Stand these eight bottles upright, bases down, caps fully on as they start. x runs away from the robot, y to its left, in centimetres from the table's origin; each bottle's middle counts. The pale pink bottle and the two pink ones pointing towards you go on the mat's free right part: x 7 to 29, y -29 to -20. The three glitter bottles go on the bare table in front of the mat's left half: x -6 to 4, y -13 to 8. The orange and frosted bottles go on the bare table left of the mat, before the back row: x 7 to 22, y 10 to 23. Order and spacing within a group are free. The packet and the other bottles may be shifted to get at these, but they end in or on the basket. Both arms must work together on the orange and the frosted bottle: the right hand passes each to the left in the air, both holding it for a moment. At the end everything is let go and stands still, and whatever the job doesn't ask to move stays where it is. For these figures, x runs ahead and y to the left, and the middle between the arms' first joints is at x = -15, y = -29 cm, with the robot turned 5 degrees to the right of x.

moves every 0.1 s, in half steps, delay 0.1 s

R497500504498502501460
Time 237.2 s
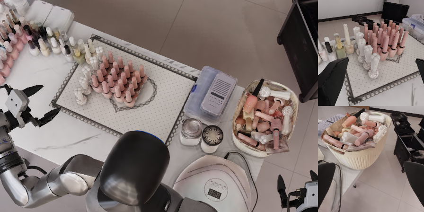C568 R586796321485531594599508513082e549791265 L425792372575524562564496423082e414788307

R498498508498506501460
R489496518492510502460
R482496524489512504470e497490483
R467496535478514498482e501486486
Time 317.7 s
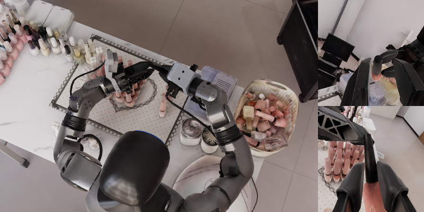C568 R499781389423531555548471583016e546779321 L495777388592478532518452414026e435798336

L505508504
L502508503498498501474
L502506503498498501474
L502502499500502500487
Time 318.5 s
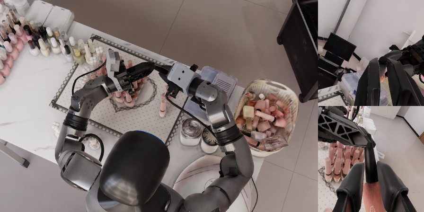C568 R499781389423531555548471583016e546779321 L495778389592479534520451415010e436798337

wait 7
R500500500500500500514
R500500500500498500514
R500500500500498500512
L493498508
L493498508
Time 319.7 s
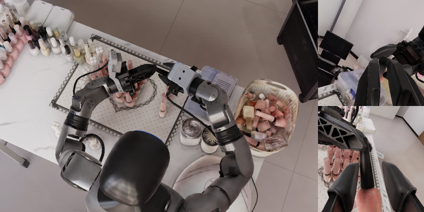C568 R499781389423531556548471583028e546779321 L496778388593480531517451415010e437798337

L492498507
L494500506
R508496493 L495500503
R515494489
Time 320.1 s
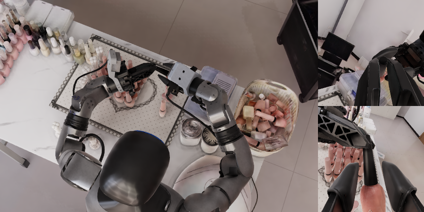C568 R499781389422531555547471583028e547779321 L496778389592479532519451415010e436798337

R532486475
R547482465
R559482458499498487489 L490500503499498498491
R565482456502498471489 L481500506498496497491
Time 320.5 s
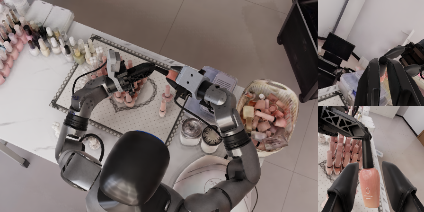C568 R507779384424533555546468583025e552777317 L495778389592479533519451415010e436798336

R567496469506500449493 L452498513497490495491
R563506481511502434500 L430494519495484491491
R562520492511502422500 L402490525495476491491
R564528496512502420500 L386488530494472490491
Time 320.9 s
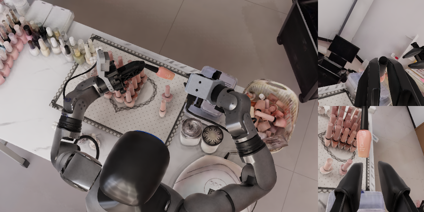C568 R516777380436552557533452581018e557770313 L486778391589478540524448418010e433798334

R564528500511498418500 L374490530493468492491
R564530499513494417500 L372490529494464494491
R566530499511490418500 L371492527494462501491
R565530498512488420500 L371496524491462505491
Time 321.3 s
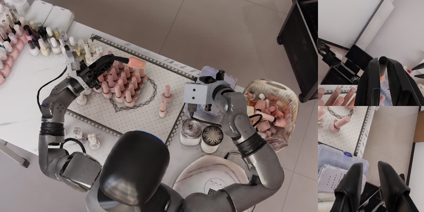C568 R527781379468573560498436577018e559762311 L462778397577478560541444428010e425795328

R567528497509482422500 L370500523488460511491
R568526494508480420500 L372506522486460515491
R569526491504474422500e508496482 L375512518483458523491
R568526487500470422500e510498481 L375518515481458527491
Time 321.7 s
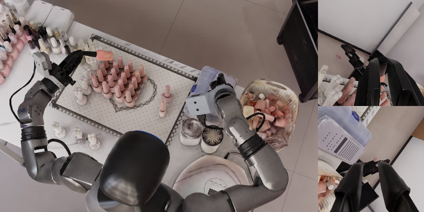C568 R535785378493579561463441571018e561759309 L443779401564489576559443443010e419791325

R571524483496466429500 L385534512473458538491
R575524478493466430500 L390542512469460547491
R573526470487462441500 L405552510464466555491
R573526466481462446500 L413554508463470557491
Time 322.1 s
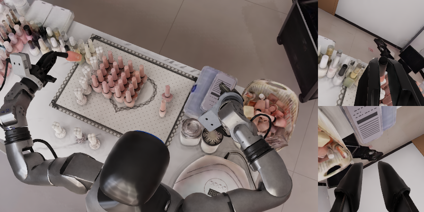C568 R547790373514579560424470557018e562757304 L422786403541519589585456470010e413784323

R572530457474464462500 L430556503466474554491
R573534450468466472500 L443554500468480550491
R571542442465474490500 L451550498470484544491
R568548441463480503500 L452546497473488545491
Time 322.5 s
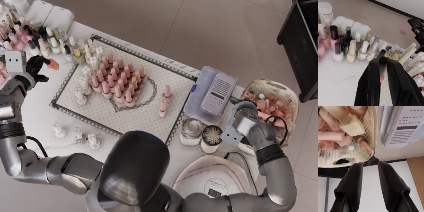C568 R558795366516585550409493541018e563754300 L413794404521544587597479487010e411779324

R553550459469490510500 L458544494477488536491
R537550477476494514500 L464540493480490530491
R523542492485498511500 L473536492484492520491
R520532495490502506500 L478536494487492517491
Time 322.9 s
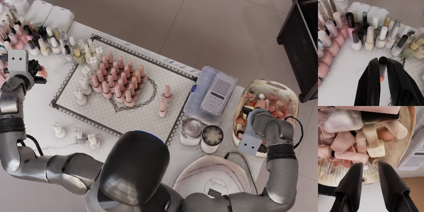C568 R563802361508592539407493535018e563754301 L409800403511556582599493492010e410776325

R514520497494504501500 L484532495491494512491
R511512496496504500500 L486532496493496508491
R510508494 L486528496496496505491
R509506495 L487522498
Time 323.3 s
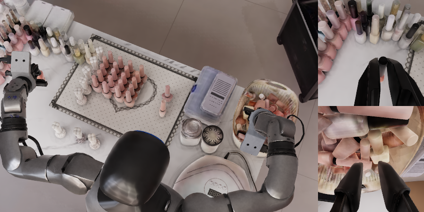C568 R564805361506593536407493535018e563755303 L407806403506560579600498494010e411777325

R507504496 L490516499
R507504496 L490514499
R505504497 L490510499
R506502499 L489506497
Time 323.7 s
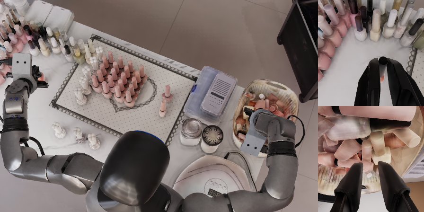C568 R565805361506593535407493536018e563755303 L407808403506560580600499494010e411778325

L489506497
L489504497
L488506495
L488504495
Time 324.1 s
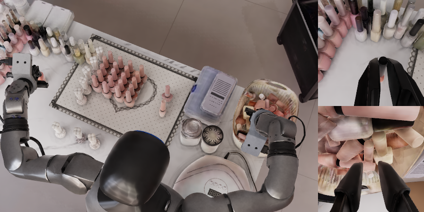C568 R565805361507593535407493537018e563755303 L407808403505560580600499494010e411778325

L491506496
L493504495
L495504496
L496504497
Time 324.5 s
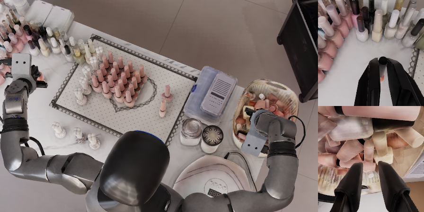C568 R565805361507593535407493537018e563755303 L406808403505560580600500494010e411778325

L499504498
L499504498
hold
L499504498
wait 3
R503506501 L499502498498500501514
R504514503 L499502498498500501514
R505520504 L502500499500500500511
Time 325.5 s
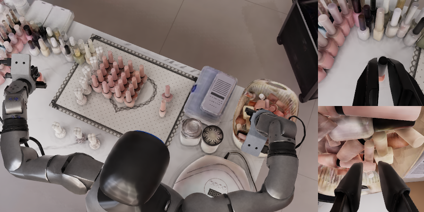C568 R566806361507593535407493537018e563756303 L405810401503563577600500496021e411778325

R500524509 L505486509506502499500
R500520509 L505482504506502499500
R502516508 L503478498
R502512508 L502468487
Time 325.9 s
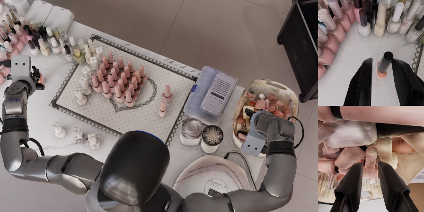C568 R566810362507593535407493537018e562757304 L405809402504562579600500495022e411778324

R500510509 L502462476
R502510512 L502446471
R503508514 L503438473506502499500
R504506511 L503444480508502498500
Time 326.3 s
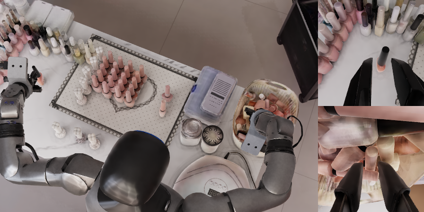C568 R566811364506593535407492537018e562758306 L405803396503562578600501495022e409776320

R506504510 L501448486510502497500
R504502511 L498460485507502496500
R503502510 L498466485
R502500508 L499474487
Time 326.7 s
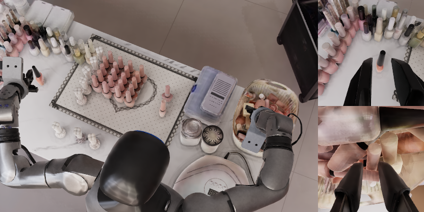C568 R567812365506594535407492537018e561759308 L405796394504559581600500495022e408774318

R503500510 L499478489
R502500512 L499482489503500498500
R503500510 L499486494
R500498504 L501492497
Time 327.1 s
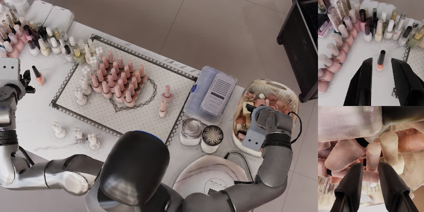C568 R567813367506594535408492537018e560759310 L404792393504557582600500495022e408773316

L502496499
R499498498
R497498495
R498500497
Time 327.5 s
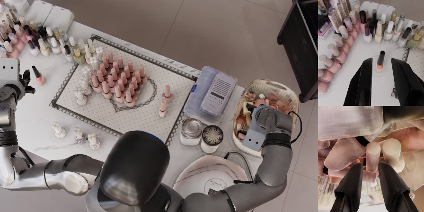C568 R567813366507593535407493537018e560759310 L404792393505557582600500495022e408773316

R498504497
R499506498
R497506499
R497504499
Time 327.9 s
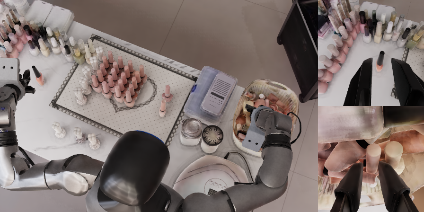C568 R567813366507593535407493536018e561759309 L404792392505557582600500495022e408773316

R496504497
R496504497
R498504497
R498504497
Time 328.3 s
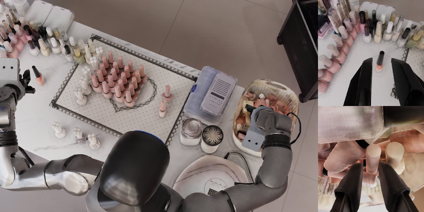C568 R567813366507593536407493537018e561760309 L404792392505557582600500495022e408773316

R498504497
R498502497
R501502497
hold
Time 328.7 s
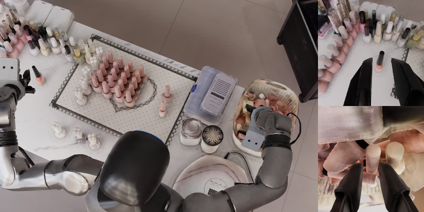C568 R567813367507593536407493537018e561760309 L404792392505557582600500494022e408773316

R499502498500498500500
R496504500500494500500
hold
hold
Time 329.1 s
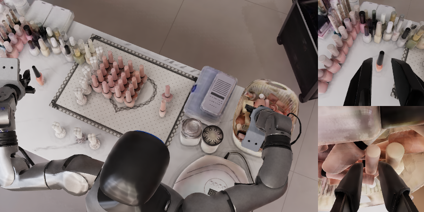C568 R567814367505593536407491536018e561760309 L404792392505557582600500494022e408773316

R500502500499498498482
R500502500499500498482
R499500503500500500487
R499500503500500500487
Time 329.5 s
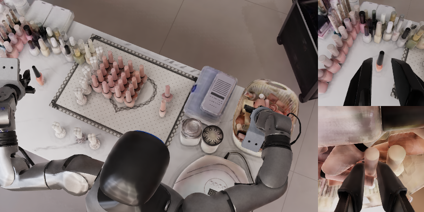C568 R567814366506593536407492535014e561760309 L404792392505557582600500494022e408773316

R498500501500500500487
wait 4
R500494500
R500488500
R500478500
R497470504
R494458506508500502490
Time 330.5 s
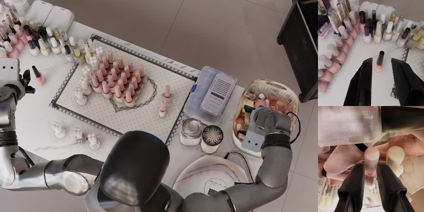C568 R567813365507594533406494535014e561759309 L404792392505557582600500494022e408773316

R492446511512500505490
R486436512516498507490
R478432515516496512490
R484442512515496510490
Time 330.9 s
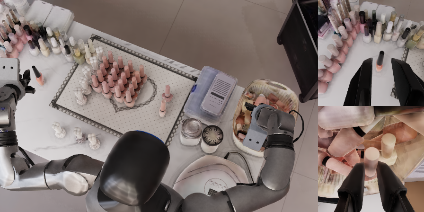C568 R566805366505593537407491534014e561756307 L404792392505557582600500494022e408773316

R485454511511496508490
R491470508509498504490
R493476508509500504490
R496482509508500502490
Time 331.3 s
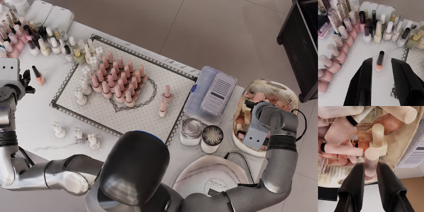C568 R564801365502592539406489532014e561754306 L404792392505557582600500494022e408773316

R497484511506500503490
R499484510506502503490
R499484510506500503490
R499488507505500502490
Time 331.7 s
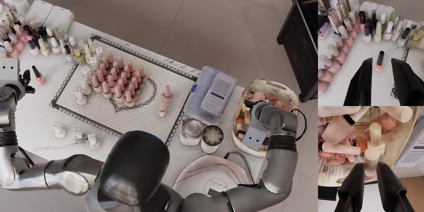C568 R564801366501592540406487532014e561754306 L404792392505557582600500494022e408773316

R498490505
R502496503
R501496502
hold
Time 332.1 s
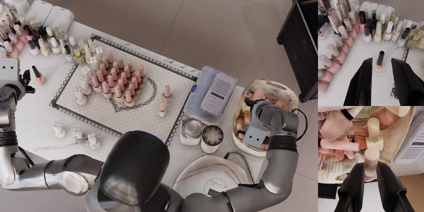C568 R564800367501591542406486532014e561754306 L404792392505557582600500494022e408773316

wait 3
R496496500503502505490
R491494500506502510490
R475484500512504525490
R462478498513504536490
